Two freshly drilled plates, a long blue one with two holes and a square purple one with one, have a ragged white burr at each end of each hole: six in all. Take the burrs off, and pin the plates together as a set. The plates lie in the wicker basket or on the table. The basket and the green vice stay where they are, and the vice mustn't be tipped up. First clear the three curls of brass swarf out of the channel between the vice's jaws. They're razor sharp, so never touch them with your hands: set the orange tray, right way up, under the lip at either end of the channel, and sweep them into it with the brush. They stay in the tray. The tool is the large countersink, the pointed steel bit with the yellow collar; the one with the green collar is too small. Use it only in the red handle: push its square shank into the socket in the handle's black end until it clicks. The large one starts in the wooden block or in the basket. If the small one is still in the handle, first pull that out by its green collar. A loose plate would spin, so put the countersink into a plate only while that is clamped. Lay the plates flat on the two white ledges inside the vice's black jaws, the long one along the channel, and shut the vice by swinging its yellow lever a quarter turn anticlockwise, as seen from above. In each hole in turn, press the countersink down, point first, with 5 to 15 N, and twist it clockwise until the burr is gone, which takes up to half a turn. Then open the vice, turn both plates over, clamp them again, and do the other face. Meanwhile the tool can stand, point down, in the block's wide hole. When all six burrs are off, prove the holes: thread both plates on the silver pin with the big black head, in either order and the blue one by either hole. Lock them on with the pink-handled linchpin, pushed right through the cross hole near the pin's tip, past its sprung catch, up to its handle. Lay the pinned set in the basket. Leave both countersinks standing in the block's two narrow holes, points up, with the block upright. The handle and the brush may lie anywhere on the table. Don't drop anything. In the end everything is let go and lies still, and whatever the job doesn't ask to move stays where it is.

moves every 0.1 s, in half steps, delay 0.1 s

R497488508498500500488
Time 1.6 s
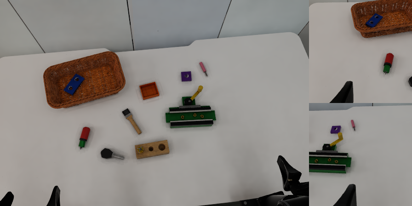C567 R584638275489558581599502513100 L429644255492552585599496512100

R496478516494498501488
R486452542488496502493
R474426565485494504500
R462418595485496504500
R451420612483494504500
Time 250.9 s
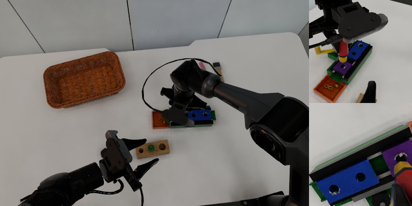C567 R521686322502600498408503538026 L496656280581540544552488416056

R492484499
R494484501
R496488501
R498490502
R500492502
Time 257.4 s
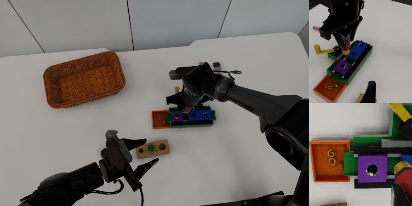C567 R526686323502600503599497516026 L496656280581540544552488416056

R531486509501374494490
R532486505501374494490
R534486503501374494490
R536486501501374496490
R536486501501376496490
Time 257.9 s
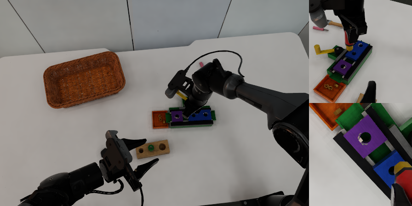C567 R532686323502600502551497586026 L496656280581540544552488416056

R536486501498376498490
R538486502498376498490
R540486502498374498490
R541486498498374498490
R539486498498382498490
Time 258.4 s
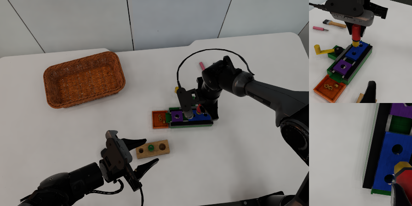C567 R540686322501600499467501594026 L496656280581540544552488416056

R538488500498390498490
R528488502498420500490
R520488503500448500490
R512486504502476500490
R508486503502490500490
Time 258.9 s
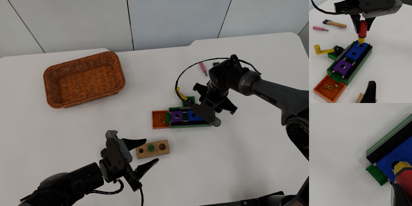C567 R545686322501600497419503559026 L496656280581540544552488416056

R506486503
R506486503
R506486503
R503486505
R504490503
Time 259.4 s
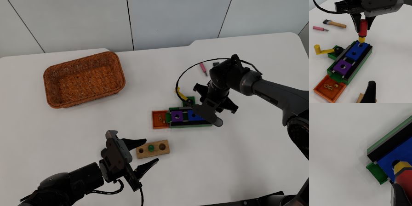C567 R545685322501600497418502557026 L496656280581540544552488416056

R504494501
R502496500
hold
hold
hold
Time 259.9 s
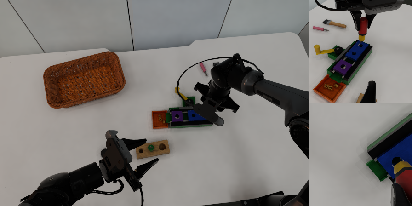C567 R546685322501600498417502556026 L496656280581540544552488416056

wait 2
R500502502
R500504502
R500512502
R500518502
R500526502
R499532504500500502490
R497536504
R497538504
R496536501
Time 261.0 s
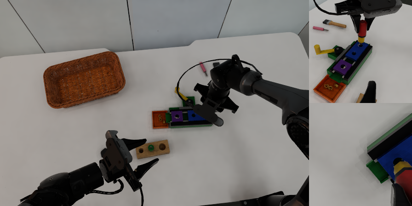C567 R546687323501600498417502556026 L496656280581540544552488416056

R498534502
R498526500
R498520500
R498518500
R500518498
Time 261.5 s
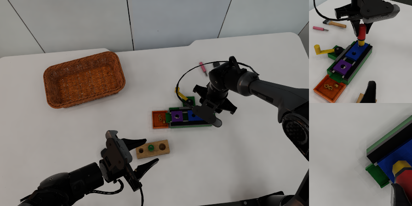C567 R546690323501600497417502556026 L496656280581540544552488416056

R500516498
R500516498
R500516498498510500490
R500514498498518500490
R498514498498556502490
R500514498497592504490
R500514498497626504490
R501512496497644504490
R499512496497652504490
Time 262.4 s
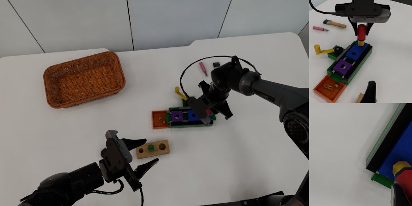C567 R546691323500600497453503588026 L496656280581540544552488416056

R499512496497656504490
R496510497499656504490
R494510497499658504490
R492508497499656504490
R492508497499656504490
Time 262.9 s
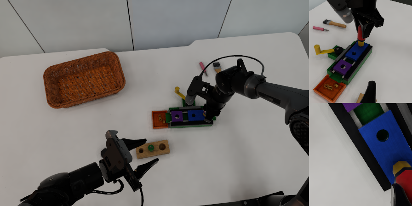C567 R546691322497600499564503577026 L496656280581540544552488416056

R492508499499652504490
R494508499499650504490
R494508501499648504490
R494508501499646504490
R495508503499644504490
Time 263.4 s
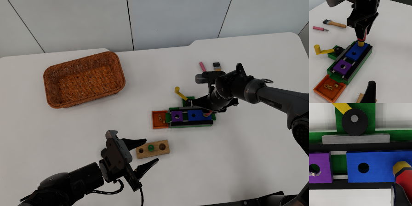C567 R545691322498600501599503484026 L496656280581540544552488416056

R495508503502640502490
R498508502502638502490
R498508502500638502490
R500508502500620502490
R500508502498602500490
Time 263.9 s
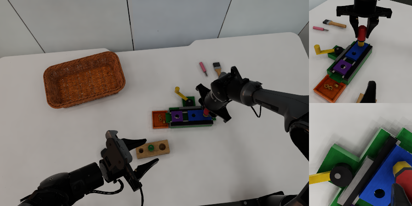C567 R544691322499600503544503410026 L496656280581540544552488416056

R500508502498564498490
R500508500498534498490
R500500500498512498490
R500492500
R500474500
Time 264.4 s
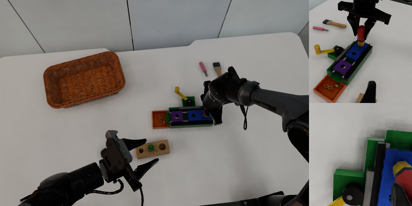C567 R544691322500600503517503402026 L496656280581540544552488416056

R498456500
R498450502498490498490
R495446503500482498490
R487458508503448496490
R478468511503422494490
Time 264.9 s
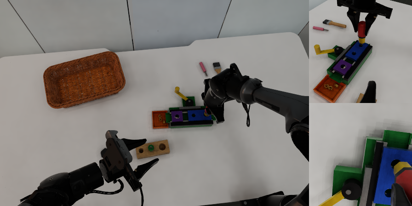C567 R545687322501600502524501403026 L496656280581540544552488416056

R470474512501396494490
R466478511501384492490
R466484509499378492490
R465488507499376492490
R465488505499376492490
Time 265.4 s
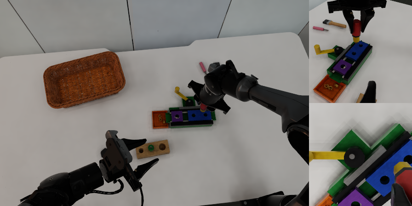C567 R540685325502600504581500442026 L496656280581540544552488416056

R463486503499376492490
R461486502499376494490
R462486500499376494490
R462486498499376494490
R462486496497378493490
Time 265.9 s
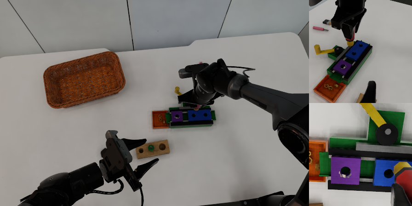C567 R534685325503600504597496524026 L496656280581540544552488416056

R462486495497378493490
R464486495497376495490
R465486493497376495490
R467484493496376497490
R467484491496376497490
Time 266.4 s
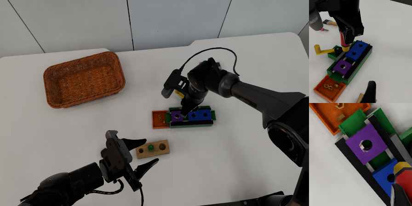C567 R529686325502600503545496589026 L496656280581540544552488416056

R469484489496376497490
R469486489496378497490
R471486488496378497490
R471486488496376499490
R473484488494376499490
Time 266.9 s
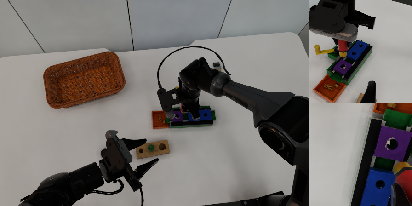C567 R524686323501600501455500589026 L496656280581540544552488416056

R475484490494384499490
R477484491494392499490
R481486491496422499490
R485486492498448500490
R489486492498476500490
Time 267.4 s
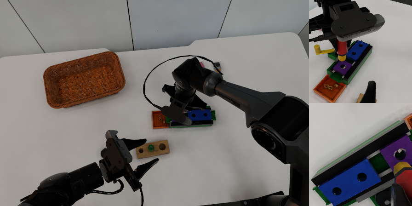C567 R521686323502600498409502542026 L496656280581540544552488416056

R491484495498490500490
R491484495
R493484495
R493484495
R493484495
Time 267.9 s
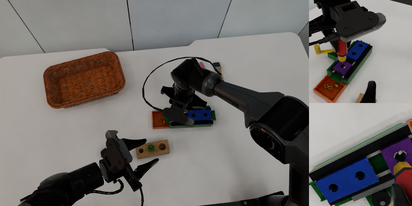C567 R521686323502600498408503539026 L496656280581540544552488416056

R493486495
R494490497
R496492499
R498494500
R500496500
